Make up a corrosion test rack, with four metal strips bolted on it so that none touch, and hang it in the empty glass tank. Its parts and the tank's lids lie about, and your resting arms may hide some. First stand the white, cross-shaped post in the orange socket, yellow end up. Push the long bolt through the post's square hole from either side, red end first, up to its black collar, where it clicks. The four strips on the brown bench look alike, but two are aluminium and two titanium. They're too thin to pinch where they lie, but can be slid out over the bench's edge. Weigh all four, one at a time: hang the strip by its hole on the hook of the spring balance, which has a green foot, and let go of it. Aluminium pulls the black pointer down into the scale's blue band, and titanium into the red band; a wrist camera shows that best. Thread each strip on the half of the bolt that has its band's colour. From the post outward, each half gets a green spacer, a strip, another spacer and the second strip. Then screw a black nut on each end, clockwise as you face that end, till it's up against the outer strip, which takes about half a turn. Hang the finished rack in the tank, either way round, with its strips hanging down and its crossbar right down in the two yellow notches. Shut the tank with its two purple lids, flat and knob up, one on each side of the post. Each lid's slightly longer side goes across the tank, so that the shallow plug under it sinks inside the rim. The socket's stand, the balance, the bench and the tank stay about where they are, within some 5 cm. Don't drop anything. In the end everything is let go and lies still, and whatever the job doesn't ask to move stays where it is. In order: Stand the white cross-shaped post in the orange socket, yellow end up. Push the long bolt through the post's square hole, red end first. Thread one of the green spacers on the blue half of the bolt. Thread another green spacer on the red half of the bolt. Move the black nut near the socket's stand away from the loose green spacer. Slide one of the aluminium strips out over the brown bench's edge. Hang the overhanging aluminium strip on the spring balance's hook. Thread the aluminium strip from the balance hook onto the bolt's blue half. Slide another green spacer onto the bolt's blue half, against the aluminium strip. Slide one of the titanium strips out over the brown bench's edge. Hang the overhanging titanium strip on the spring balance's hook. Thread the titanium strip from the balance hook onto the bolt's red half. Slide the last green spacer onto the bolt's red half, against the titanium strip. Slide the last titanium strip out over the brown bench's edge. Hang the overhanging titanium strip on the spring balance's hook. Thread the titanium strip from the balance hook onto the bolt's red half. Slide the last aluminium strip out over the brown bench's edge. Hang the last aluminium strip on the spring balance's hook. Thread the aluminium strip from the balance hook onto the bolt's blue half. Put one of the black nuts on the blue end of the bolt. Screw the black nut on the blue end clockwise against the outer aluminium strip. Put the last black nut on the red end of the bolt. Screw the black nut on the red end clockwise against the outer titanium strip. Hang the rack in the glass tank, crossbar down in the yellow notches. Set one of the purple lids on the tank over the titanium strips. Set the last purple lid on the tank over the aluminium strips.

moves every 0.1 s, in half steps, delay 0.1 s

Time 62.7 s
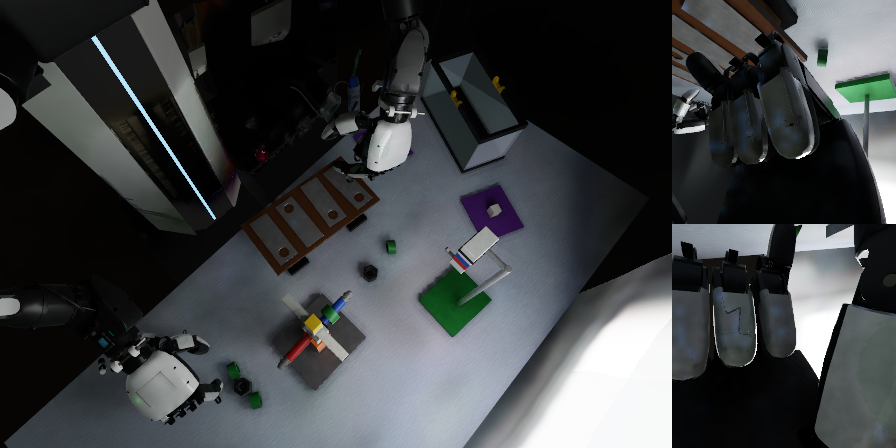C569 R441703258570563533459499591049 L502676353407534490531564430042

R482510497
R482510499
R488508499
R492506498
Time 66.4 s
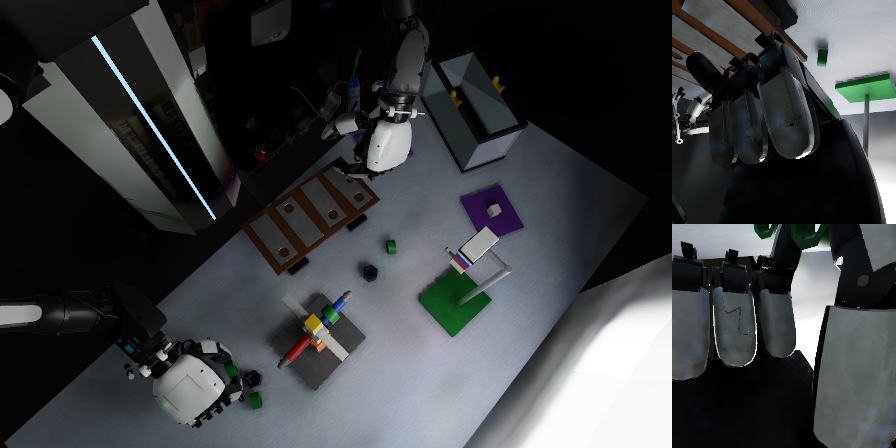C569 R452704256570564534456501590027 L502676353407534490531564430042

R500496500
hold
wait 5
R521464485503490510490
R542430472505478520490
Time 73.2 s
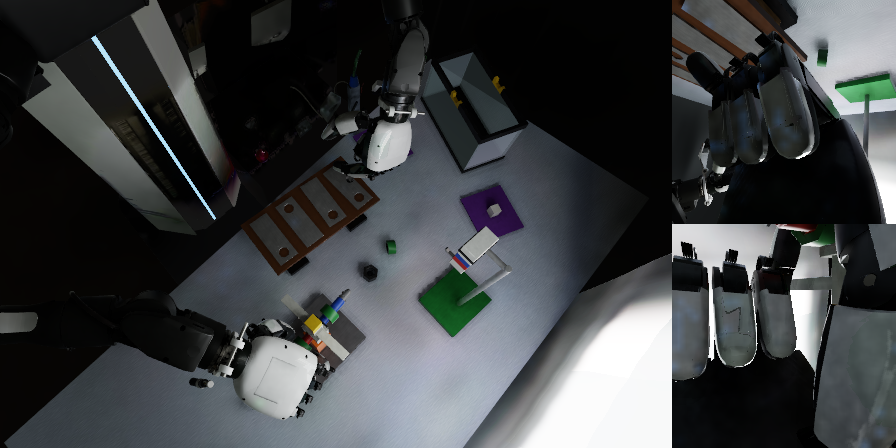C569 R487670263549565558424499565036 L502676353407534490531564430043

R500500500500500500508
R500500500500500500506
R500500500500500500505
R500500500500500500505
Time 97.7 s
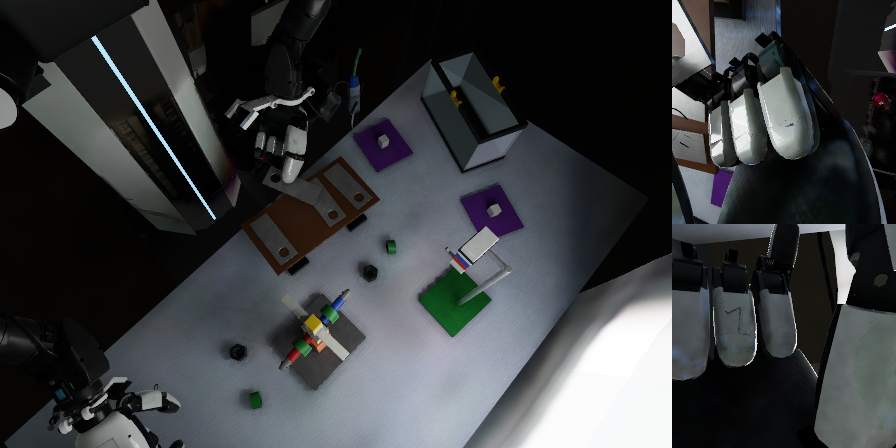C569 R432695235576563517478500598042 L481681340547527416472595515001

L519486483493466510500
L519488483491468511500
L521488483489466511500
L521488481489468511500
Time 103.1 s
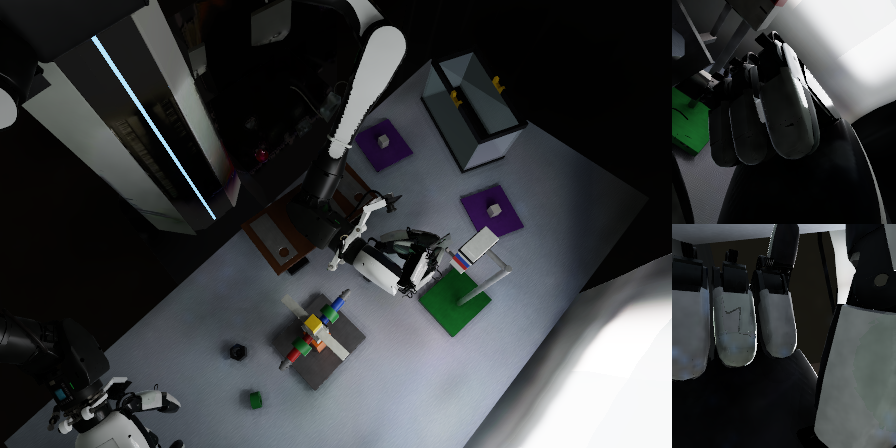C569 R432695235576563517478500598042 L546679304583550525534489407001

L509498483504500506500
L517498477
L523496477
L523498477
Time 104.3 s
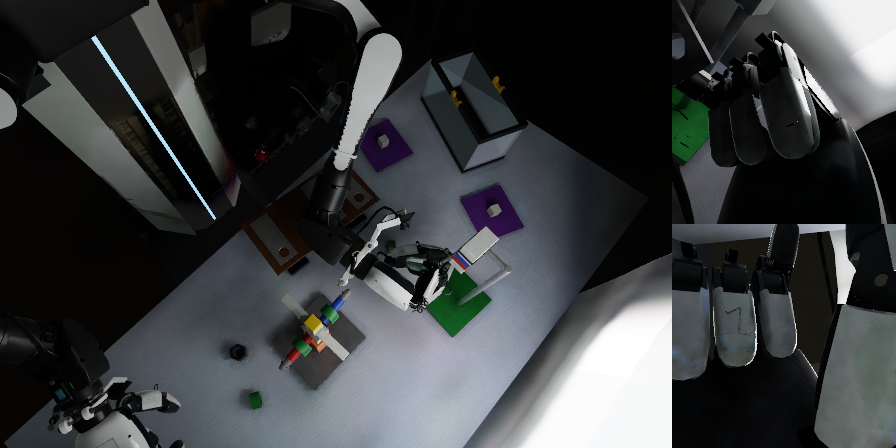C569 R432695235576563517478500598042 L550682298581552526535492407001

L498518504
L498520504
L498514502
L498508502
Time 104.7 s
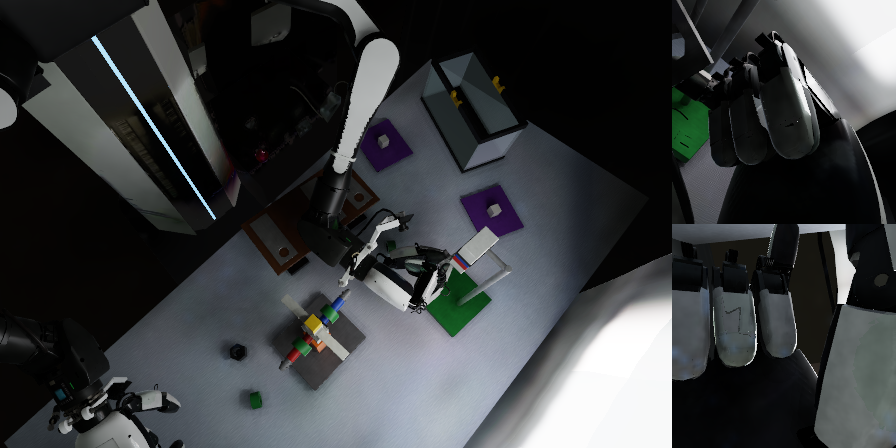C569 R432695235576563517478500598042 L550685298581552526535492407001

hold
hold
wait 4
L500500500500500500530
L500500500500500500530
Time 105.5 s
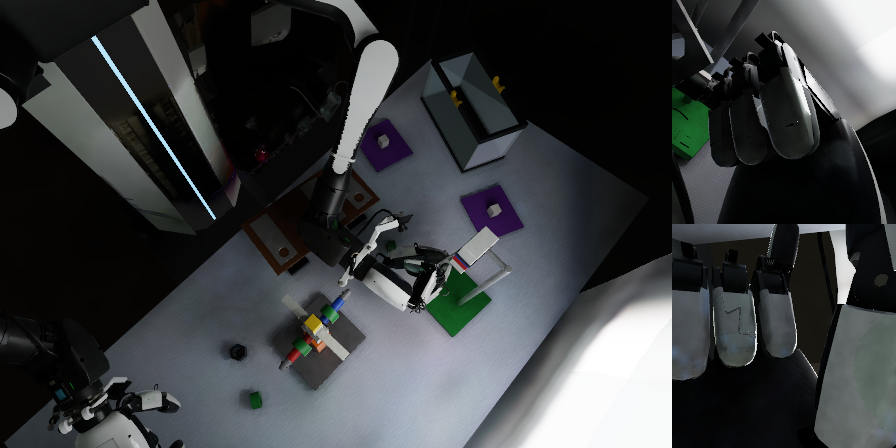C569 R432695235576563517478500598042 L550686298582552526535492407005

L500500500500500500523
L500500500500500500515
L500500500500500500510
L500500500500500500507
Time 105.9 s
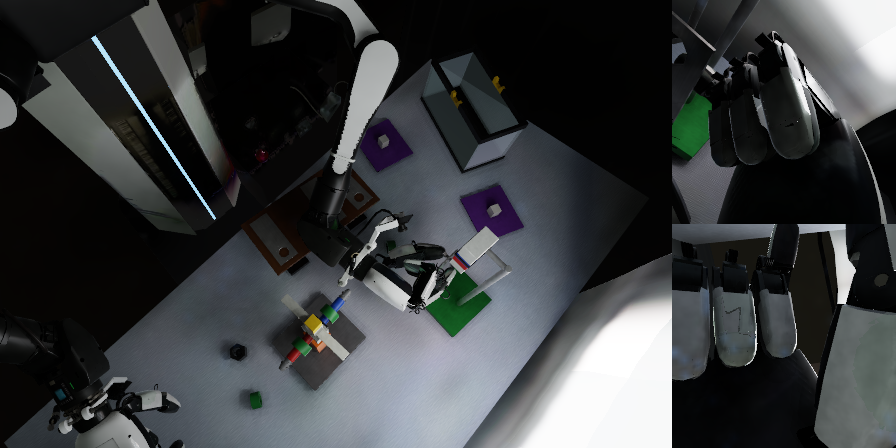C569 R432695235576563517478500598042 L550686298582552526535492407022

L500500500500500500506
L500500500500500500505
L500500500500500500505
L484498493500500500505
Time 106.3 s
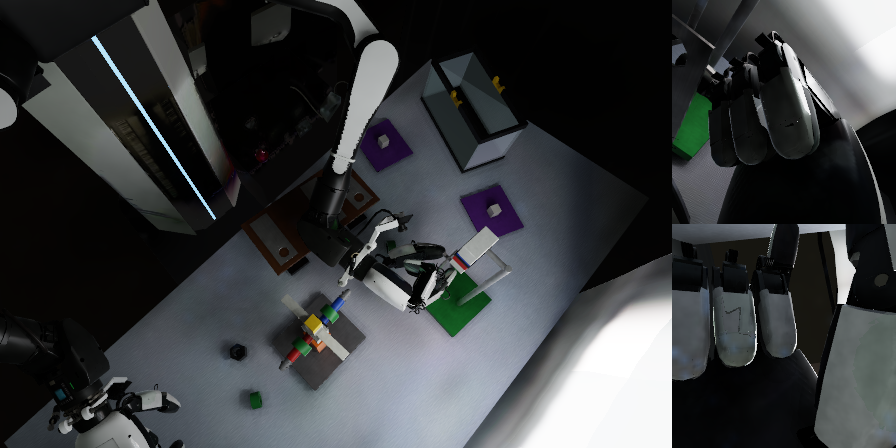C569 R432695235576563517478500598042 L550686298582552526535492407023

L467494488500500500505
L471496488500500500505
L471506490502504502511
L471510492504506502511
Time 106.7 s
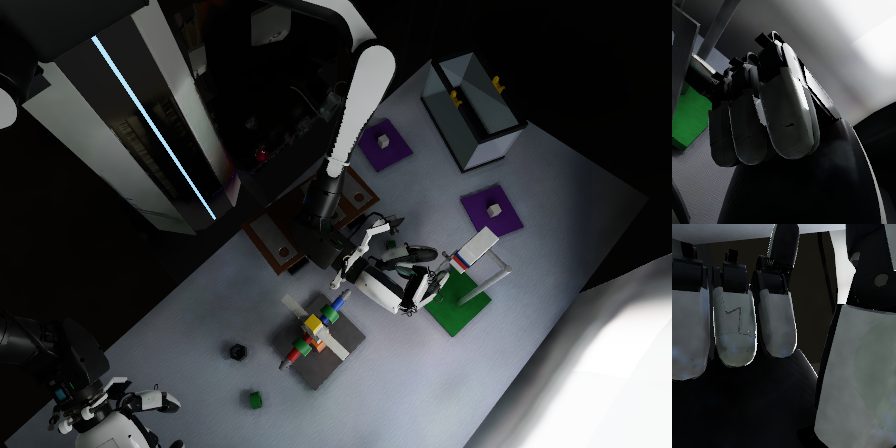C569 R432695235576563517478500598042 L546686297582551526534493406024

L472510494504506502509
L476510495504504500507
L484512497502502504506
L492514498503502510506
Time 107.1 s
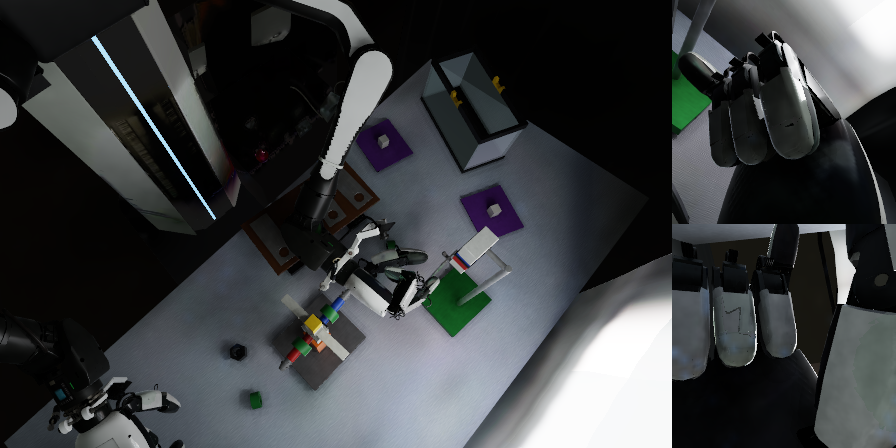C569 R432695235576563517478500598042 L541687296582551525532495405029

L496512496503500512505
L496512496503500512505
L498510496501500510505
L500504496500500506505
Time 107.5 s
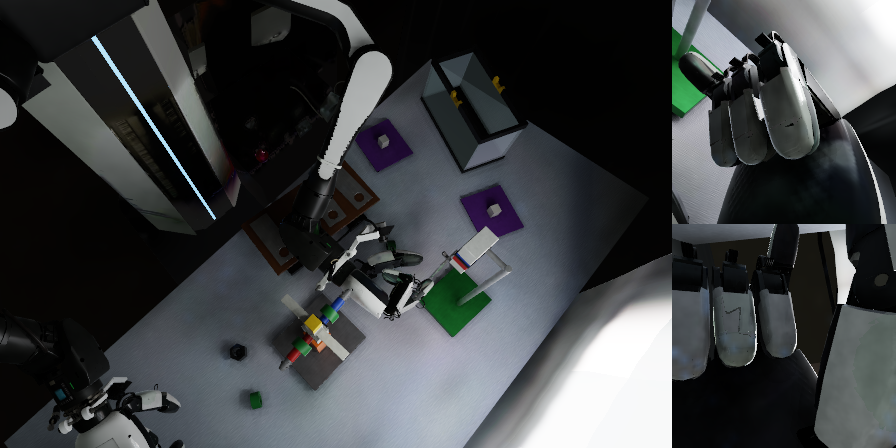C569 R432695235576563517478500598042 L540691296579556526532500405029

L502498498500500502505
L502496500500500500505
L502496498500500500505
L500496498500500500505
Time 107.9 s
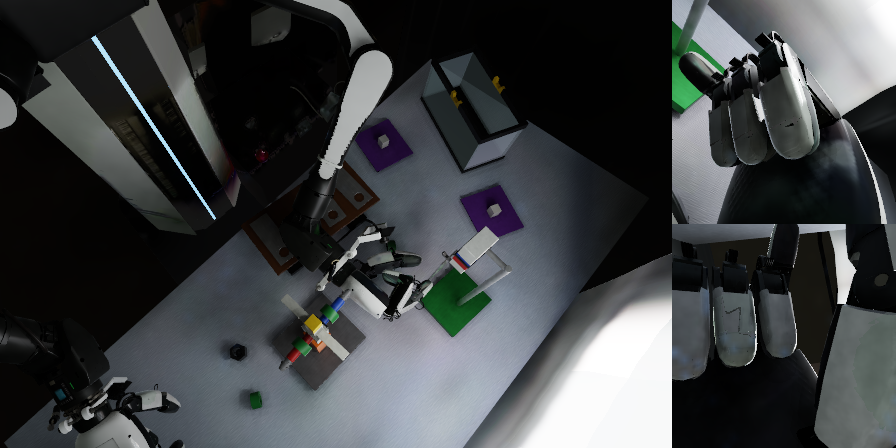C569 R432695235576563517478500598042 L540692296578557526531501405030

L500496498498500500505
hold
hold
hold
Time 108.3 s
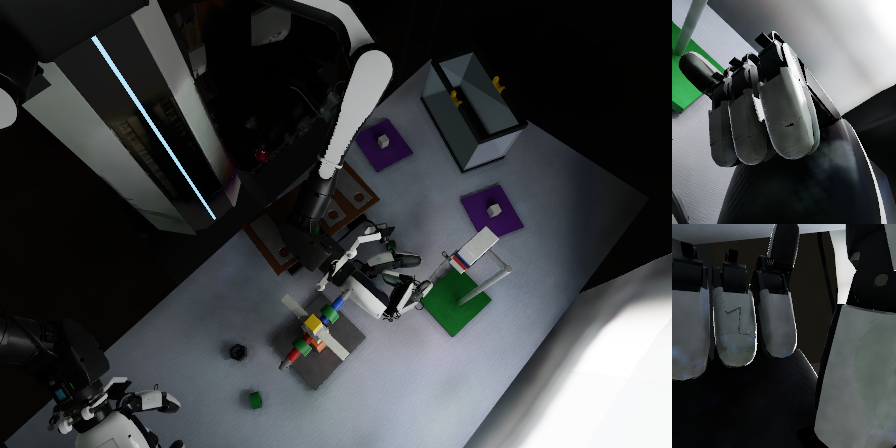C569 R432695235576563517478500598042 L540692295578557526531500405030

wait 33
L522506507500498500500
L543510514502494500500
L549508517
L547506517
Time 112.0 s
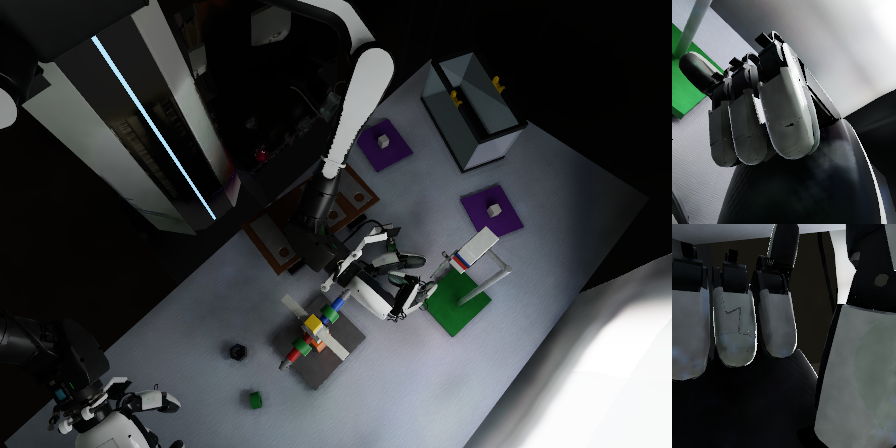C569 R432695235576563517478500598042 L543692296577559526532500405030

L529506512502498498468
L512504507502500498468
L504502502500500500482
L502504502
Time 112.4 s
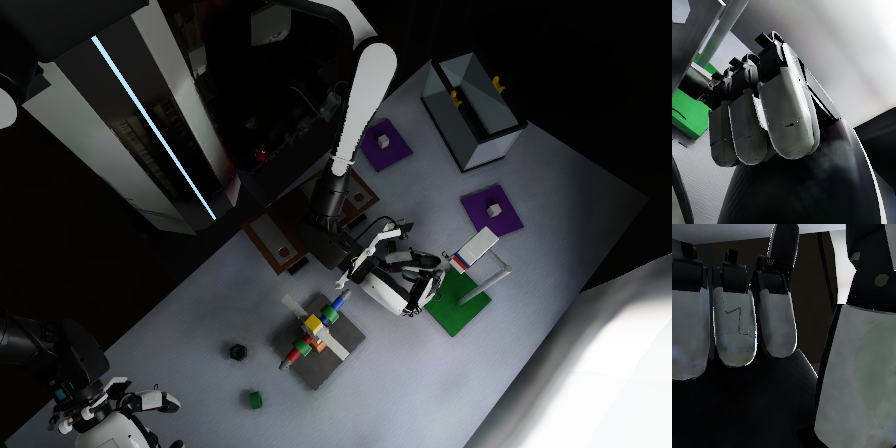C569 R432695235576563517478500598042 L548692298577558528534500406002

hold
hold
hold
L500480502
L500458502
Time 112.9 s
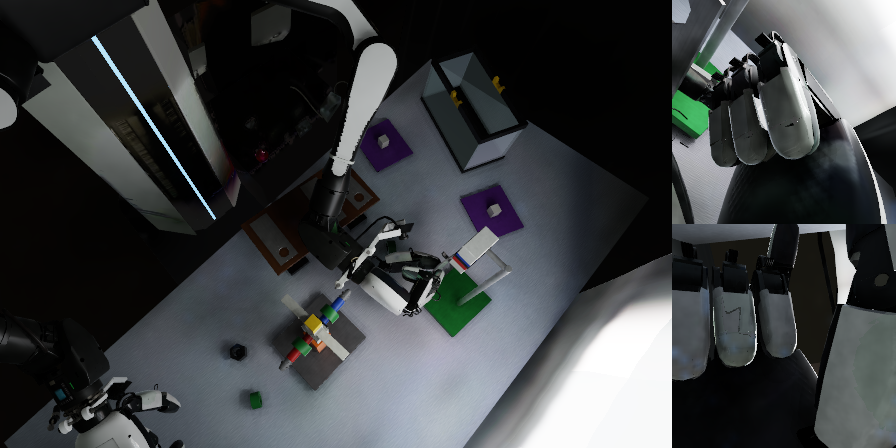C569 R432695235576563517478500598042 L548693298577558528534501406002

L502456502
L504456498
L494474508
L487488517
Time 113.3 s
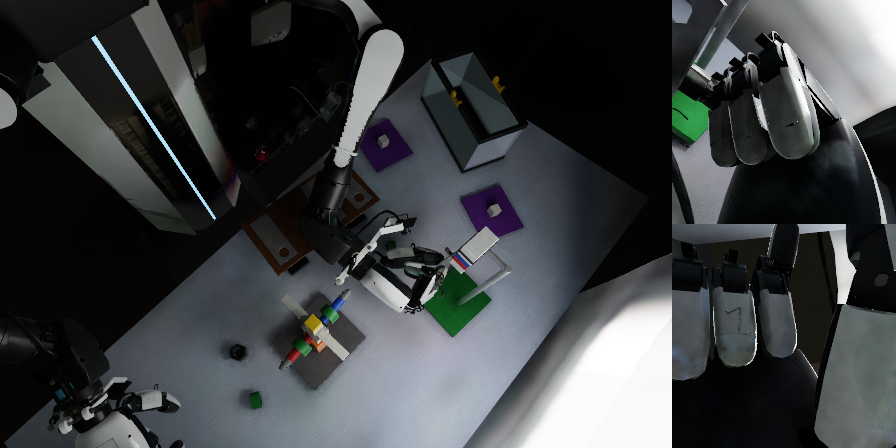C569 R432695235576563517478500598042 L548686298577558528533501406001

L485494519
L487496517
L491498517
L491498515
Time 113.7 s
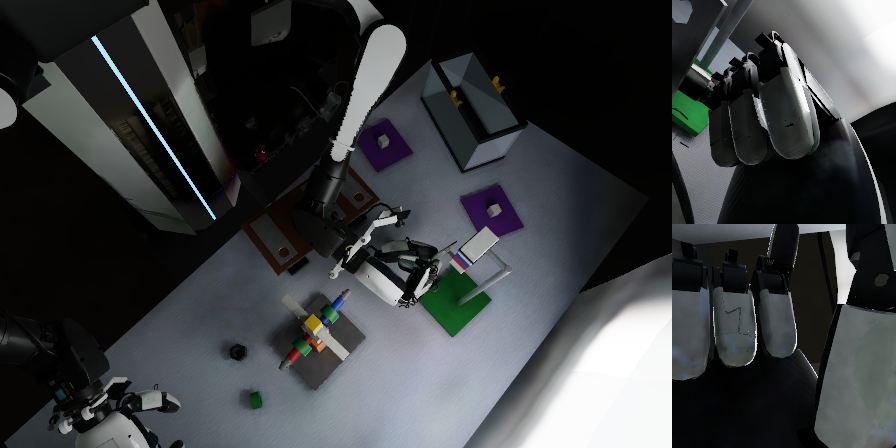C569 R432695235576563517478500598042 L545685301576558528534501406001

L491496515
L491496515
L495496510
L498496506
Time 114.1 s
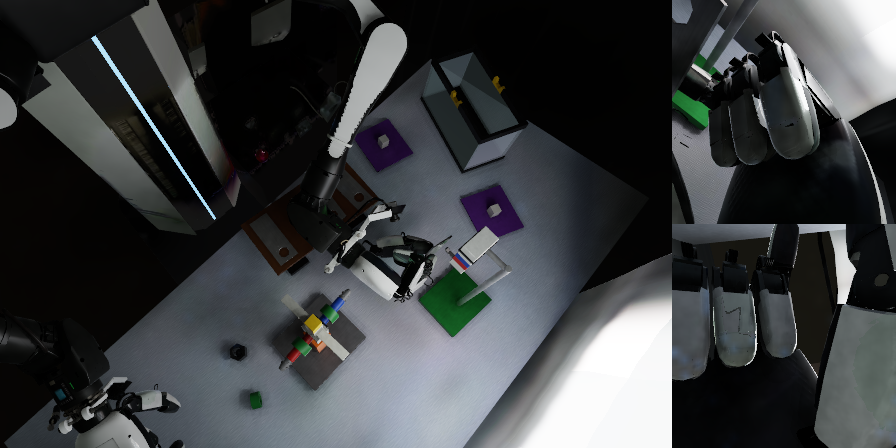C569 R432695235576563517478500598042 L543685303576558528534501406001

L500496502
hold
hold
hold
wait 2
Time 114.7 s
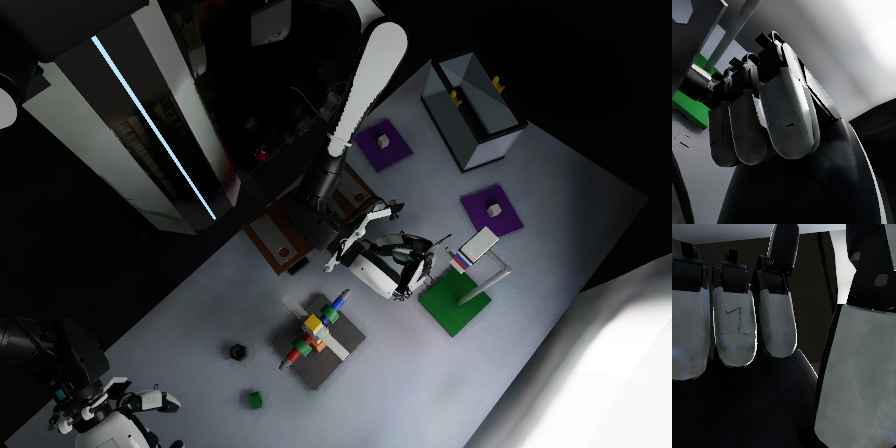C569 R432695235576563517478500598042 L543685303577558528534500406001

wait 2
L483512511507506512500
L465524522513512525500
L463528522522518529500
L471524516524522527500
L480518509523524521500
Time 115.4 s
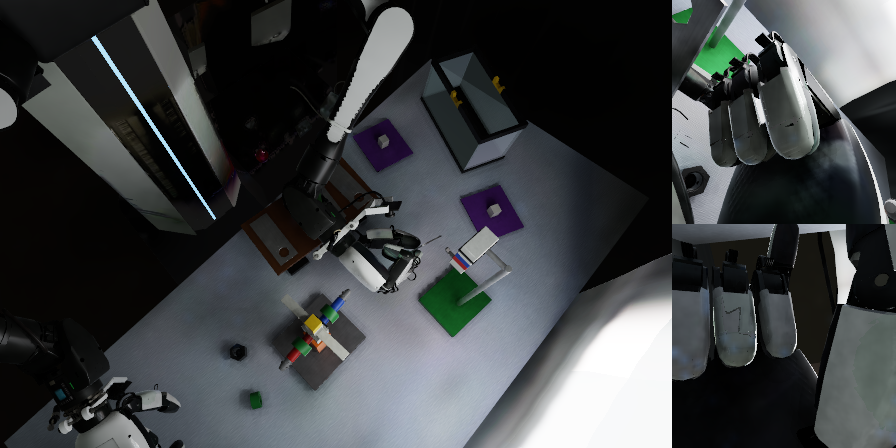C569 R432695235576563517478500598042 L537689307570566528524515404001

L484512505525526515500
L488508501523528511500
L490506497521530511500
L494502494520532507500
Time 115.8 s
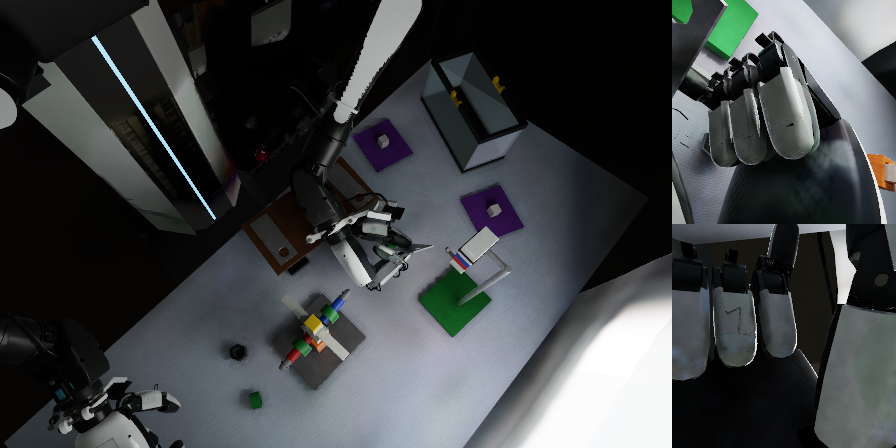C569 R432695235576563517478500598042 L534693307569567526501536407001

L496500494518532505500
L496500492516532507500
L493500490514532507500
L491496488511534509500
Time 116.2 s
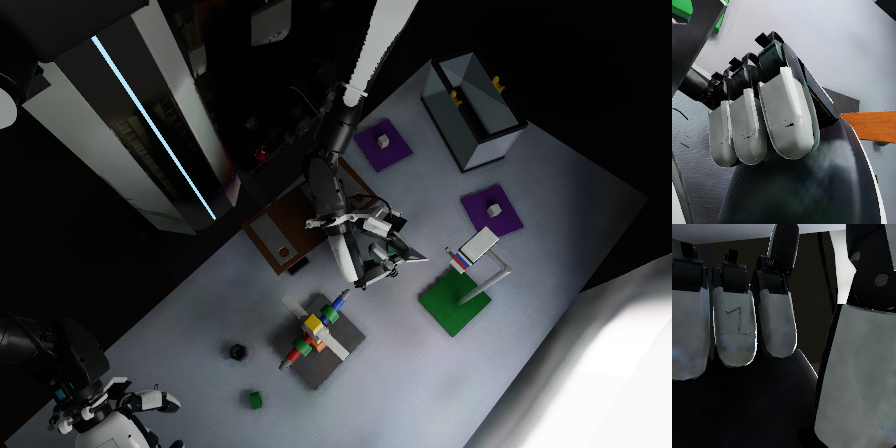C569 R432695235576563517478500598042 L532694306572566518478547415001

L489496487507534512500
L487494485503534516500
L487492485499534518500
L485490485493532520500
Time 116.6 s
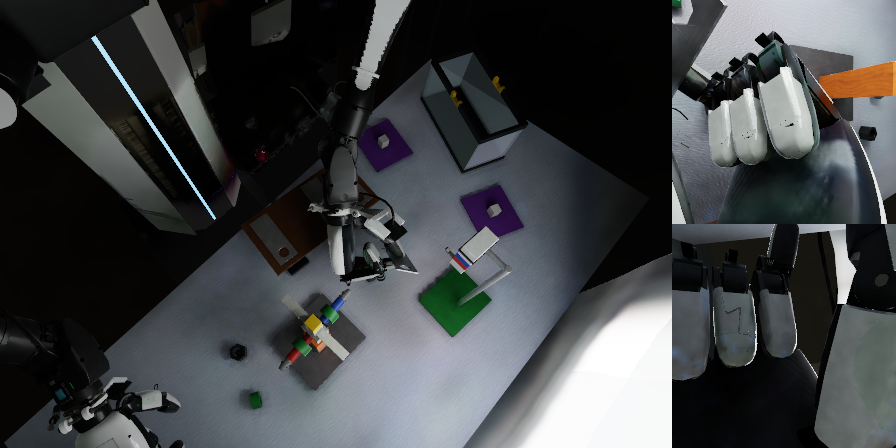C569 R432695235576563517478500598042 L529693303570571504455548424001

L487490483491530521500
L487488485487530517500
L485488487483530515500
L483488487477528515500
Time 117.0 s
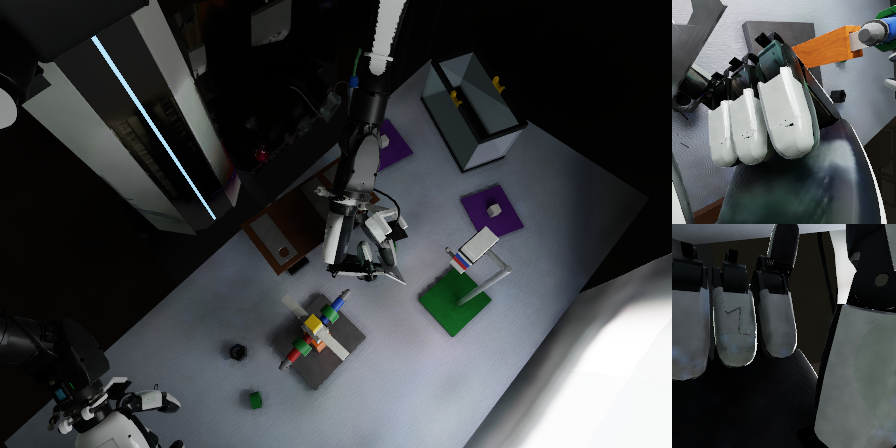C569 R432695235576563517478500598042 L523690298558578479431534437001

L481490491477522517500
L479486489473520514500
L475484487469520514500
L473484488469516514500
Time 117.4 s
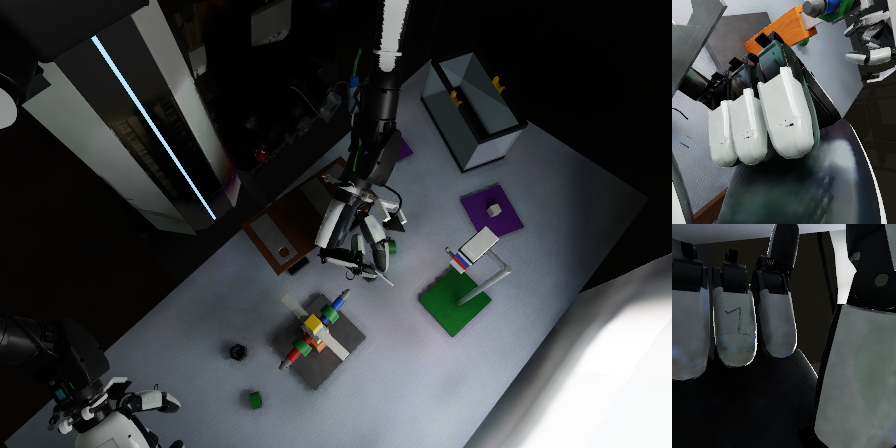C569 R432695235576563517478500598042 L519687296546577456419516444001

L471484486467516512500
L465484482469512512500
L465488482473508510500
L467490482476506507500
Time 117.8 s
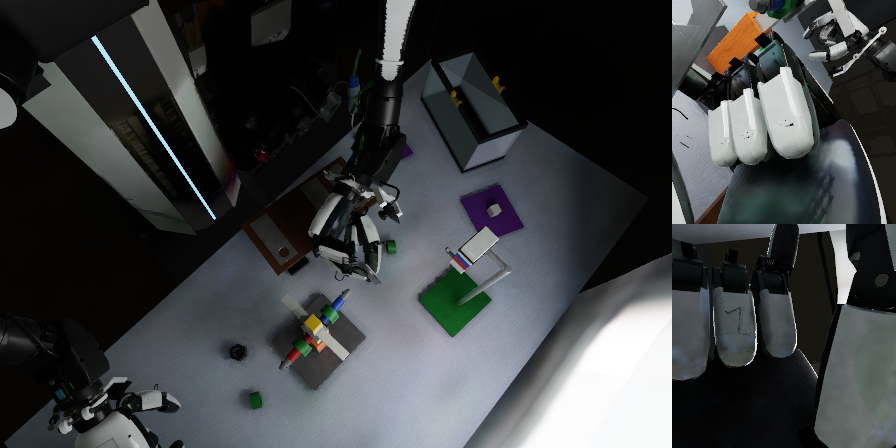C569 R432695235576563517478500598042 L513683293538567436414500449001

L477498489488504507500
L483502489494502504500
L487500487
L489498485
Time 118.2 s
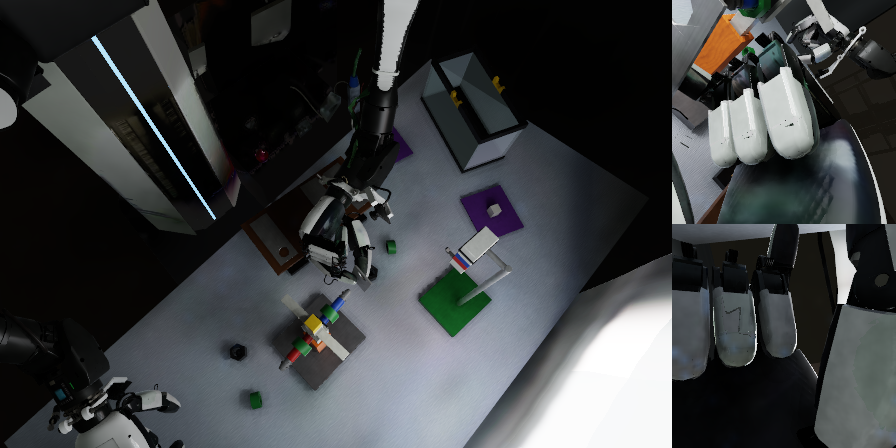C569 R432695235576563517478500598042 L510683292535564432413496451001

L487498485
L487496485
L487496485496500502500
L487496487
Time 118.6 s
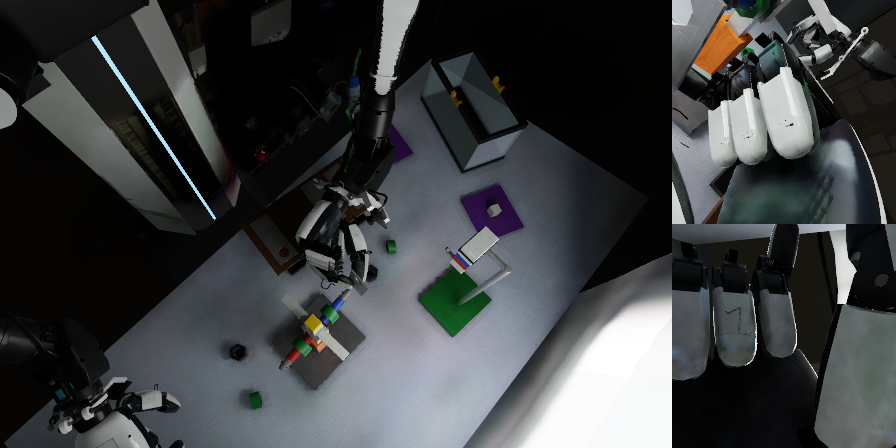C569 R432695235576563517478500598042 L508683290535564432413496451001

L491498490
L496498492
L498496494
L498496496
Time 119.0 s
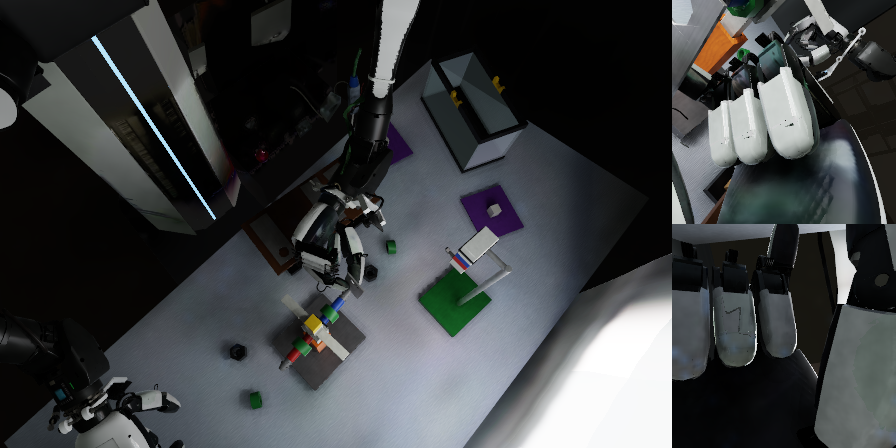C569 R432695235576563517478500598042 L507683289535564431413495451001

L500496496
L500496496
hold
hold
hold
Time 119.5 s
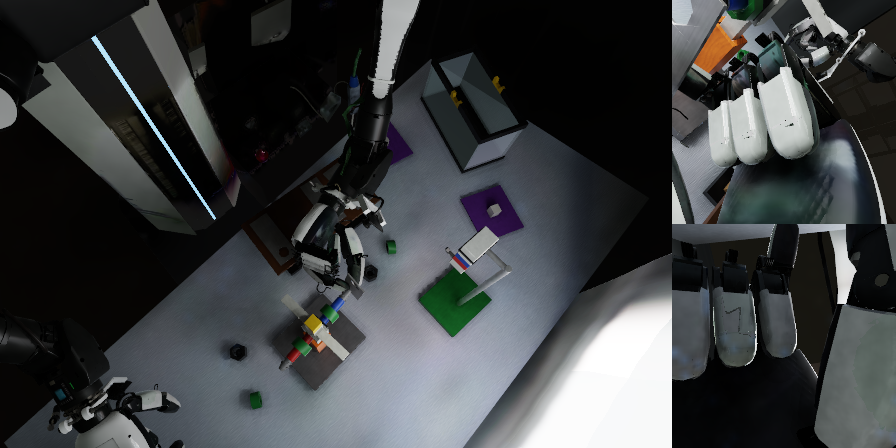C569 R432695235576563517478500598042 L507683288535564431413495451001

hold
L500496496492502494500
L499492490485504489500
L500498492490502493500
L496506494
L492506494
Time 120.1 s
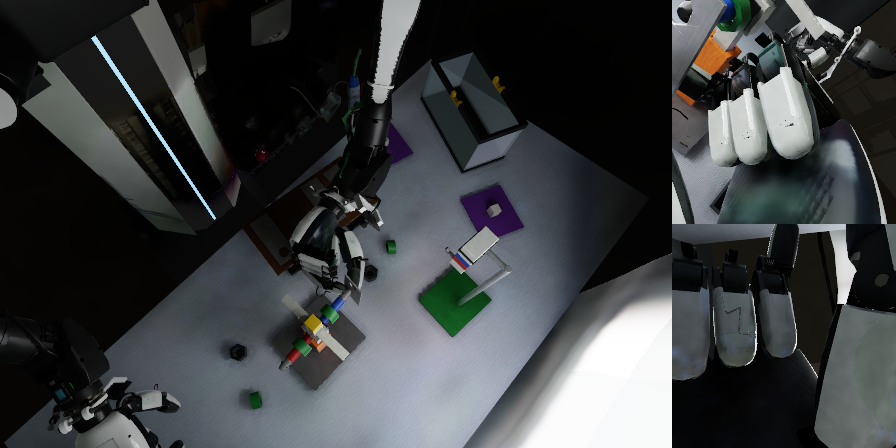C569 R432695235576563517478500598042 L506681286537556426412496453001

L489506491
L492504492
L489502491
L491500488
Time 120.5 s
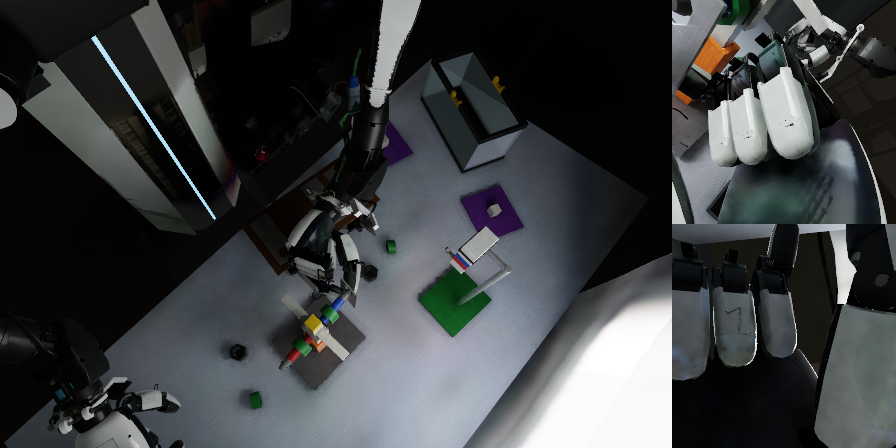C569 R432695235576563517478500598042 L504682285537556426412496453001

L491500490
L492500492
L489502491
L492502492
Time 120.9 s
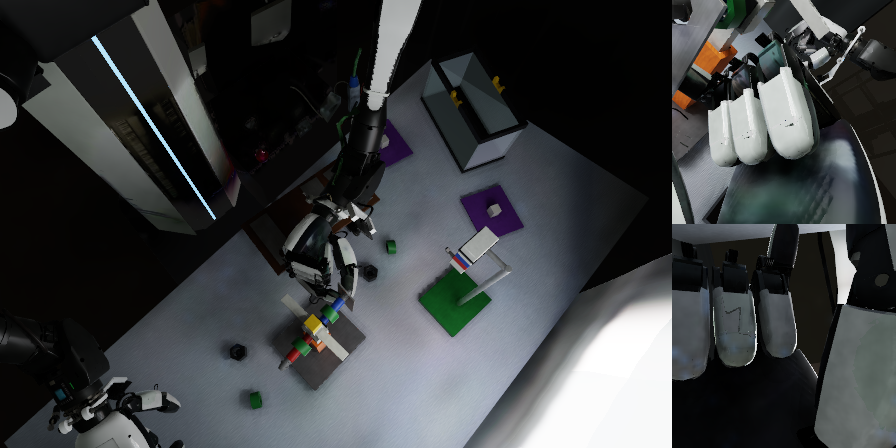C569 R432695235576563517478500598042 L503682283537556426412496453001

L489502491
L487500489
L485500487
L487502489
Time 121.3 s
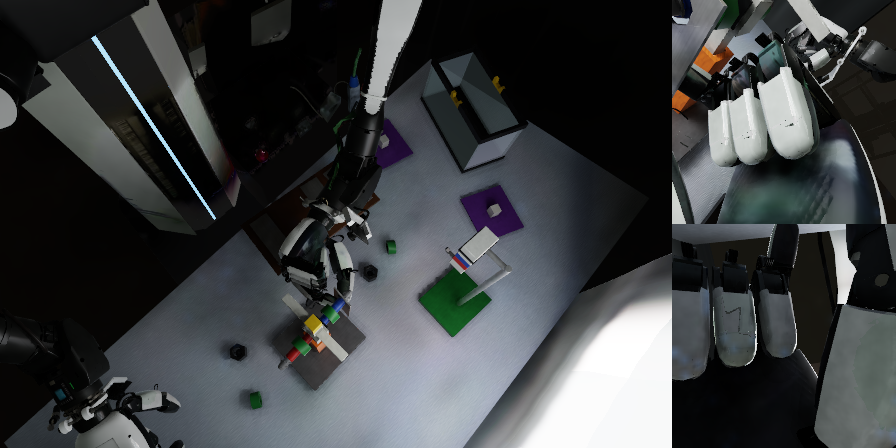C569 R432695235576563517478500598042 L501682281537557426412496453001

L492502494
L496502496
L498500494
L498500496
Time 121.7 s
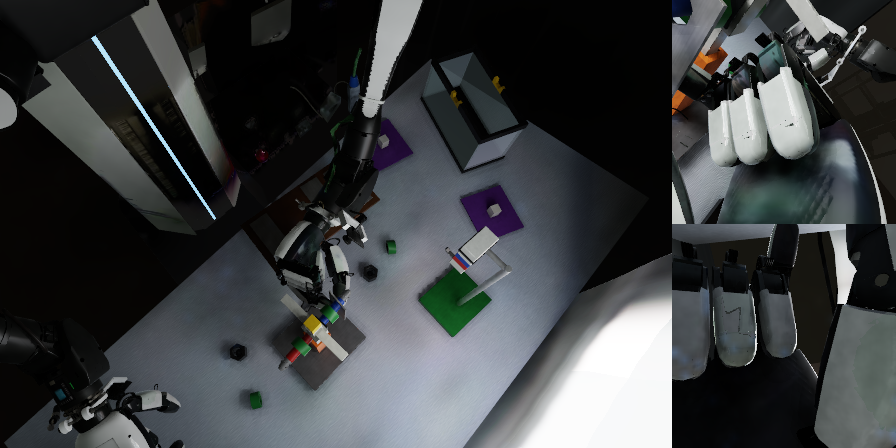C569 R432695235576563517478500598043 L500682280537557426412496453001

hold
hold
hold
L500500500500500500516
L500500500500500500516
